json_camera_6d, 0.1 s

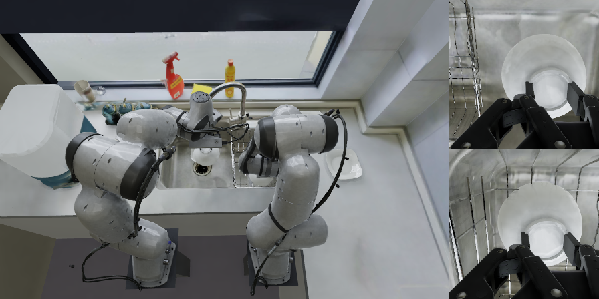R 199 109 1359, 0 46 89, -100 2 -1, 46. L -88 -9 1220, -1 52 85, -100 2 -2, 45. Camera 1421, 1 -46 -89
{"right": {"position": [0.199, 0.109, 1.359], "rotation": [0.021, 0.889, -0.457, -1.000, 0.017, -0.011], "gripper": 0.046}, "left": {"position": [-0.088, -0.009, 1.220], "rotation": [0.028, 0.854, -0.520, -1.000, 0.021, -0.020], "gripper": 0.045}}

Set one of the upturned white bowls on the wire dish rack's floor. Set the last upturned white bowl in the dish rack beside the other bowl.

{"right": {"position": [0.199, 0.108, 1.358], "rotation": [0.021, 0.889, -0.457, -1.000, 0.018, -0.011], "gripper": 0.075}, "left": {"position": [-0.089, -0.009, 1.220], "rotation": [0.028, 0.854, -0.520, -1.000, 0.020, -0.020], "gripper": 0.004}}
